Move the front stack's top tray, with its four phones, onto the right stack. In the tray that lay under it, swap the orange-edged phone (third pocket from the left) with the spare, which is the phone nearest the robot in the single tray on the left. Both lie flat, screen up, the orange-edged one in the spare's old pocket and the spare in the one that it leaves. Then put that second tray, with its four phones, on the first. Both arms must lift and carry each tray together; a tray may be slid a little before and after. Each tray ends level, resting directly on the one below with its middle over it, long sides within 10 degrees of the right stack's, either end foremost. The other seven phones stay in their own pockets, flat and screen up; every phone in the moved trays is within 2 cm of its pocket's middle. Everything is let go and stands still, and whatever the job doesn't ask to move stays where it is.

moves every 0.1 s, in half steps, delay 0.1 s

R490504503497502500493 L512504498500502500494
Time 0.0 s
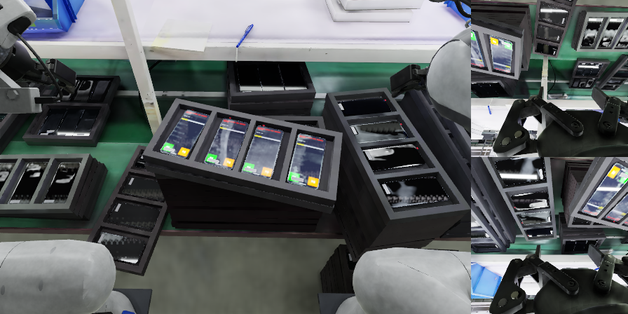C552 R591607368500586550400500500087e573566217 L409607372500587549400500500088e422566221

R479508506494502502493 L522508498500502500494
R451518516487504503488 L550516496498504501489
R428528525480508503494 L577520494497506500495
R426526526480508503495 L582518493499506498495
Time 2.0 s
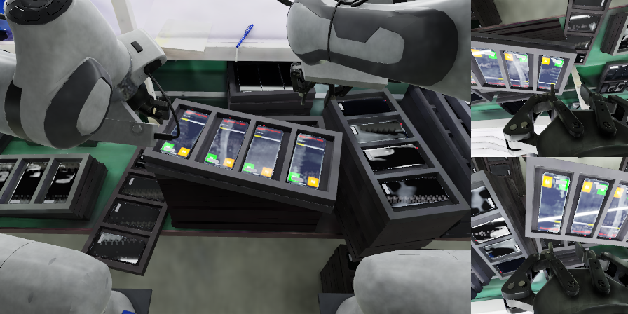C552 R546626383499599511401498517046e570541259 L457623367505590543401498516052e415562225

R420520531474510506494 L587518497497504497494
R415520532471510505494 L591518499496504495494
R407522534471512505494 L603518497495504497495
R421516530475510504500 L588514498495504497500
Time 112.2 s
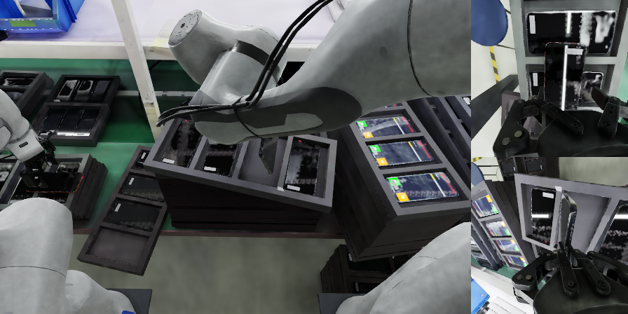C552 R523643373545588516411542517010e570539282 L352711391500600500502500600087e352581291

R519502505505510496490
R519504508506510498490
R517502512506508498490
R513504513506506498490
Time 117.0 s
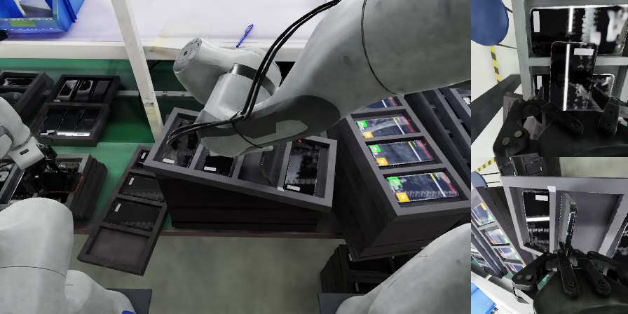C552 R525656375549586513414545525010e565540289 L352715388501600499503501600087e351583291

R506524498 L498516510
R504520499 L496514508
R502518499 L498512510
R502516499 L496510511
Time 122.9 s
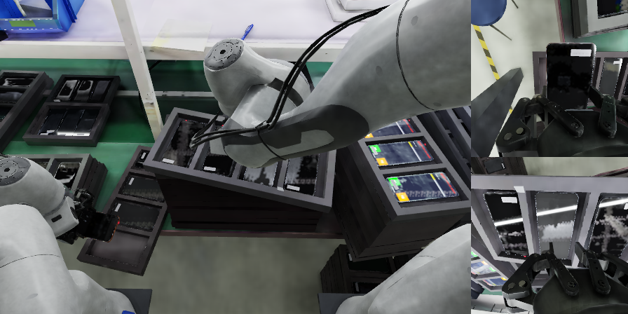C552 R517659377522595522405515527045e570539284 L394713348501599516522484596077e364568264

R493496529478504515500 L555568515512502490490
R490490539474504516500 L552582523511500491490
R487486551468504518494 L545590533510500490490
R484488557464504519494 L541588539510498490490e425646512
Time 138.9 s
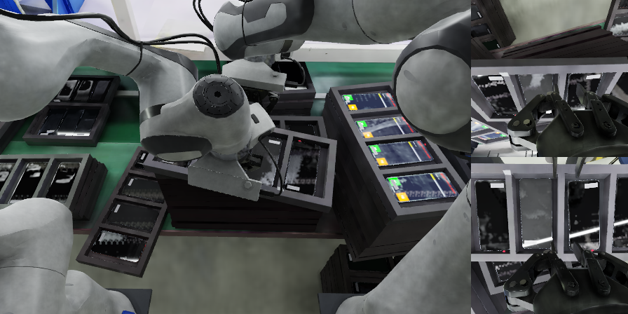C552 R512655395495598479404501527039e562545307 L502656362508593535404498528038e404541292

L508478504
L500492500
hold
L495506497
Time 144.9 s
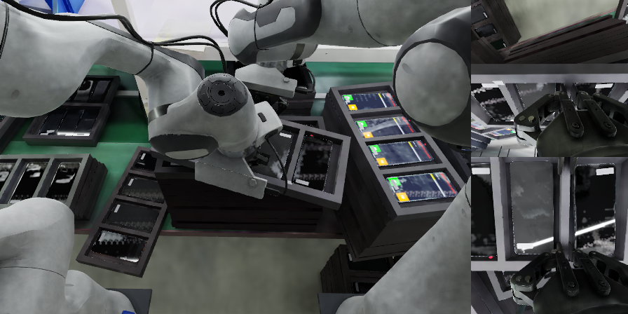C552 R520660396493597478406501535015e564545308 L508658364513593535406499535015e411540294

R601502501503528497490 L576508521500526497490
R578502502504522499490 L561508518500522497490
R578502502504524499490 L560510521502522499490
R582502503504524499490 L562510522502522499490
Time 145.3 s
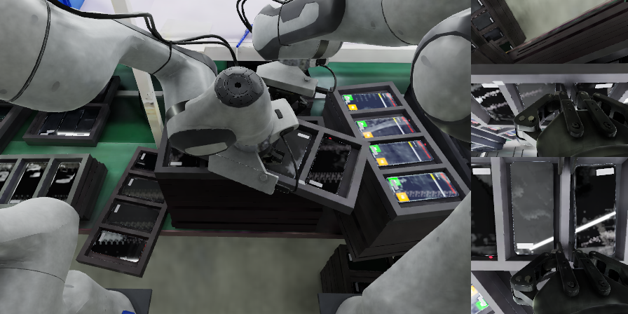C552 R533659397491597478410502544015e567544306 L518658366517593533411500545015e419540296

R591504504504528499490 L570510526502526499490
R572502504507522499490 L556510522502520499490
R576502506507522499490 L558510525502520499490
R579502506507524499490 L562512527504522499490
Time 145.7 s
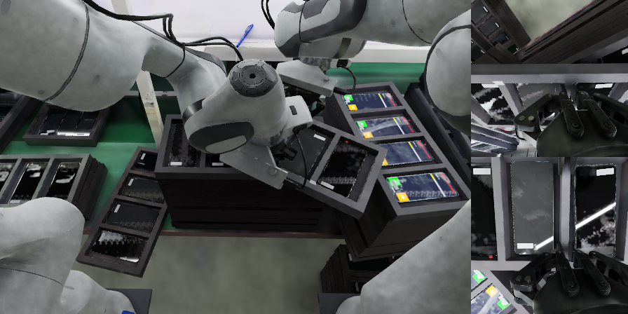C552 R545659397489597478416503554015e570543305 L526658368520593530416500555015e428540297

R590502507507528499490 L569512532504524499490
R570500508509522498490 L554510529504518499490
R573500508509522498490 L558510531506520498490
R577500510509524498490 L560510534506520498490
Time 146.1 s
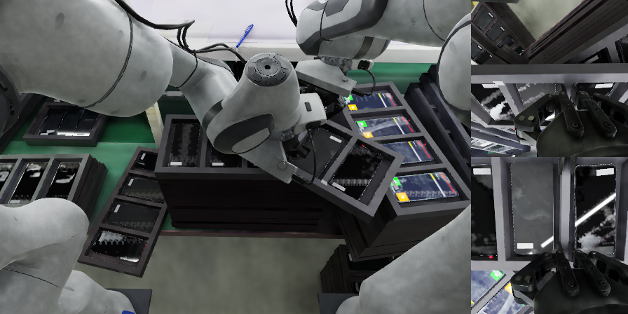C552 R558660397486597478422503563015e573542304 L536658370524594526424501565015e439541295

R587500512509528498490 L568510537506524498490
R566498512509522498490 L553510534507516499490
R571498512510522500490 L559510535507518499490
R576500511509524498490 L560508537506520501490
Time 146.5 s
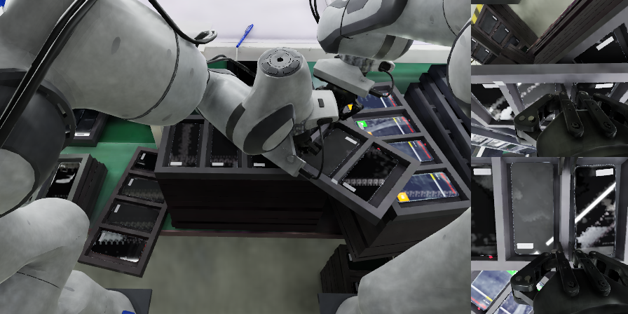C552 R569660397484597480429503571015e576542303 L545658373528593524431502573015e449543294

R586500511509528498490 L568508540506524501490
R591502511509530498490 L575508542504524502490
R597502512509532498490 L579508544504526502490
R597504512509532498490 L579508544503526503490
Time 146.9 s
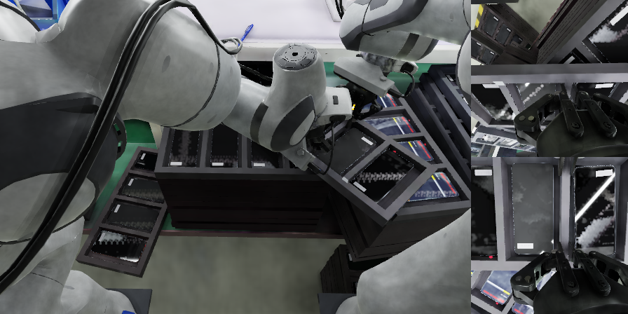C552 R582659398482597482439503579015e578542302 L555658376531593521441502581015e458547294

R597504512509532495490 L579510547503526503490
R595504513509532495490 L580510549503526503490
R594504515506532495490 L578510550501526502490e559546545
R595506516506532495490 L582512552501526502490e558550551
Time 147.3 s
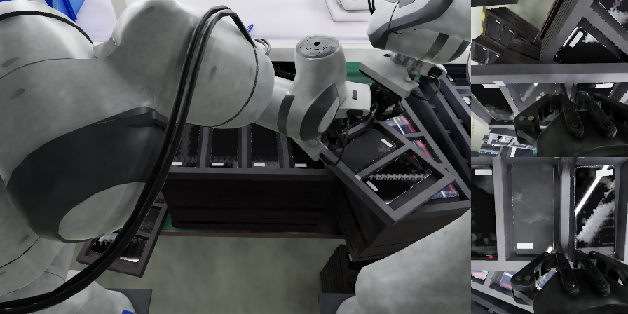C552 R595659397480597485449502586015e581542302 L566658379533593517452501588015e465551296

R596506518506532495490 L585512555501526502490
R592506521505530496490 L583514556500524500490
R594508522505530496490 L586516556500524500490
R597510522503530495490 L590516558500524500490
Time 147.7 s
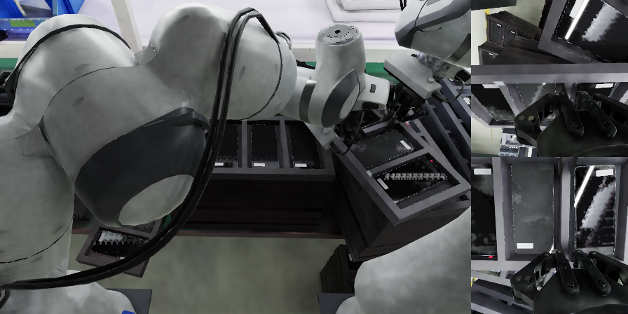C552 R611658396478597490464501593015e583542303 L579658384535593512467500594015e473558303

R594510522503528495490 L588516555500522500490
R587510522502526496490 L584518553500520500490
R577510523502524496490 L573518549499516498490
R563510521501520494490 L562518545499514498490
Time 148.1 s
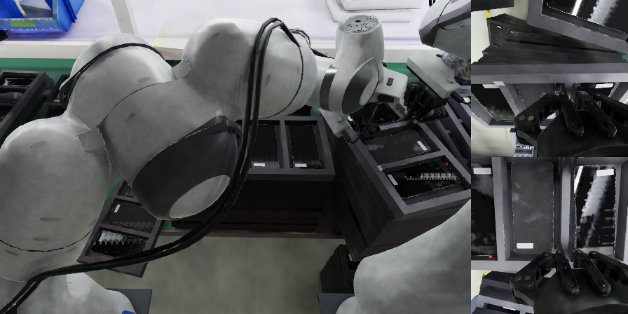C552 R622659397477597493475501597015e585543305 L589658388536593508478500598015e479565308

R552510520501518494490 L553518540499510498490
R538508518499514496490 L538516534499506498490
R529510517500512497490 L531518532499504498490
R525512516500510497490 L528520529499504498490
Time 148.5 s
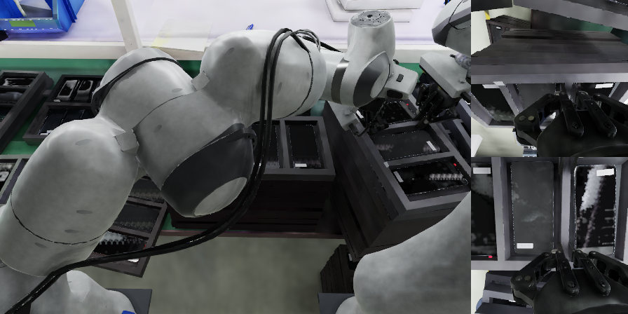C552 R630659397477597495482501598015e587544308 L596658391536593506485499599015e483573312

R524512514500510497490 L526522526
R521512514499508496490 L523522525
R514516514499506496490 L516524523
R508518514500506497490 L512528521
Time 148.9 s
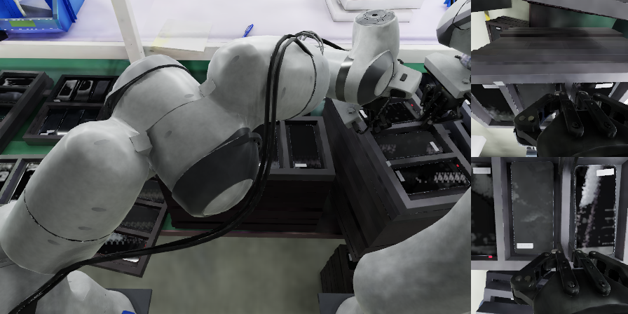C552 R633660397477597496485501599015e587545309 L599659392536593505488499599015e485576314

R504520515 L506528521
R503518513 L505528519
R503514513 L505522519
R504510515 L507518518
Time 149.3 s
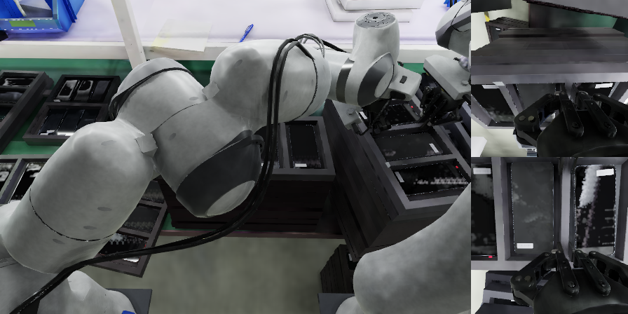C552 R633662397477597495485502599015e587546310 L599661392535593505488499599015e486577314

R504506515 L507516518
R504506515 L507514518
R504506515 L507514518
R504506515 L505514519
R503506513 L505514519
R503506513 L505516519
R503512513 L505522519
R503518513 L505530519
R503522513 L505538519
R503526513 L507544518
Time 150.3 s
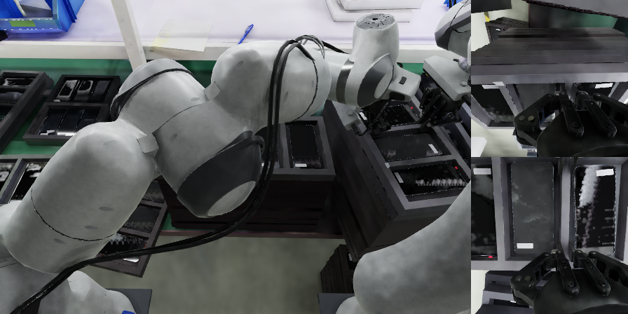C552 R633663397477597495486502599015e588546311 L599662392535594504489500599015e486578314

R504526515 L507546518499496496490
R503526516505502496490 L507548518501496494490
R503520516505502496490 L505542519501496494490
R501516514505500496490 L504538517501496494490
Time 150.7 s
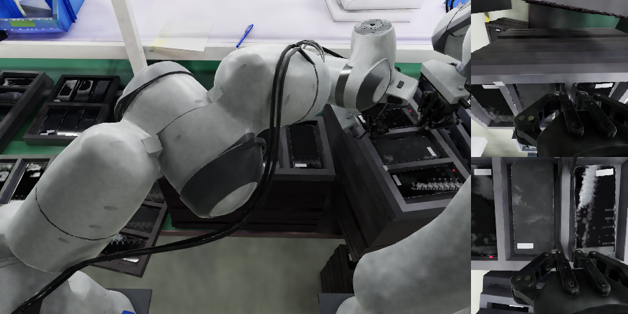C552 R633666397477597494486503599015e588547313 L599665392535593504489500599015e486579315

R501512514505500496490 L503536516500496497490
R501512514505500496490 L504536517500496497490
R500506510505500496527 L502524512500496497527
R499502508505500496527 L501512507500496497527
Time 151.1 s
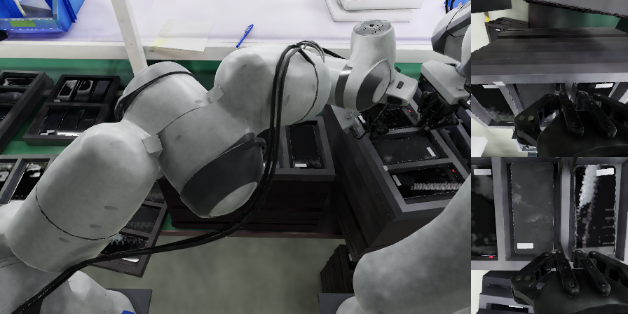C552 R633666397477597494486503599015e588547313 L599665392535593504489500599015e486579315

R499498508505500496527 L501508507500496497527
R507496502503500495518 L492510512499494498519
R513496497502502493509 L481514518500492500510
R513496494501502494500 L474514518498492501500
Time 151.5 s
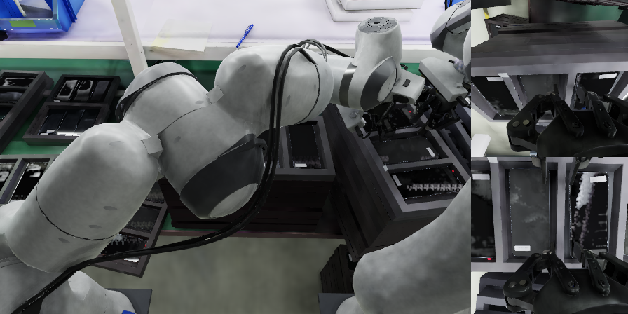C552 R631664399476597496486501599042e587546312 L603662391538592504491499600041e487579315

R515482493499502493500 L472500520498492501500
R517470492499502493500 L471488518497492503500
R518466493499502493500 L466486515498492504500
R522468492498504491500 L458490511497492505500
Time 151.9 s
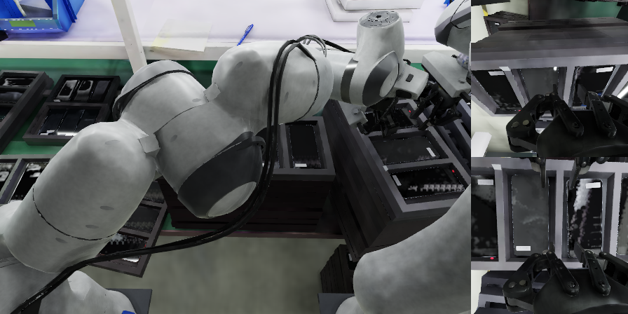C552 R630658399474597497485499599042e587545309 L604656391540592505491499600042e486577314

R527456483497504490500 L438482503496490508500
R531444475495504491500 L419476495496490508500
R538426454495504491500 L390468481496490511500
R542412438497504490500 L364464465496490511500
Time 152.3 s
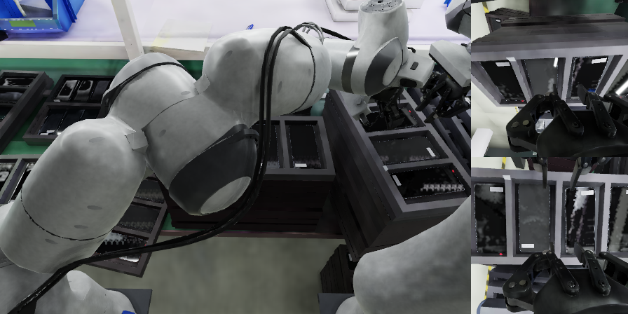C552 R630651398474597497484499599042e587543304 L603649390542591505491499600042e483573313

R545422431497506490500 L351474455496492511500
R540438432498506491500 L348486450496492511500
R535458438498506491500 L354502453499492511500
R531482449498506491500 L358510454500492510500
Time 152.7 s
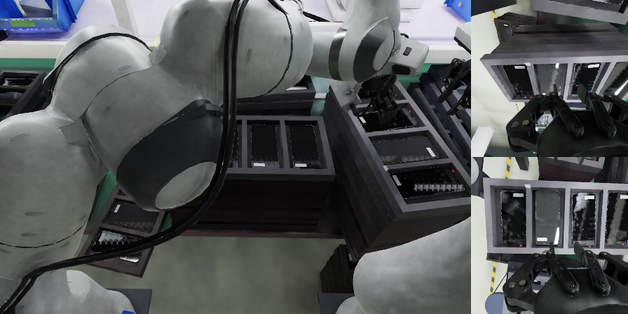C552 R634636390475597497484499599042e587541294 L591638385541591503490501600042e474560307

R527500460497506490500 L363512456500492510500
R525510470495504491500 L369512459501492507500
R521518478495504491500 L389518471501492507500
R522522485497504493500 L399520476501492507500
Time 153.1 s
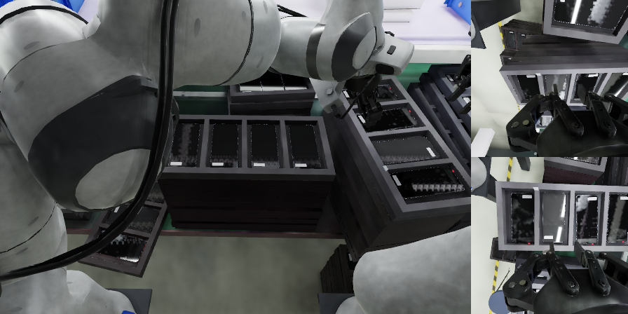C552 R635631385475597497485499599042e587540289 L580634378540592503490501600042e463551302

R521524488497506493500 L408524481501492507500
R522524490497506493500 L416526485502492506500
R522524490497506493500 L422526488502492506500
R522524490498506491500 L428528491502490506500
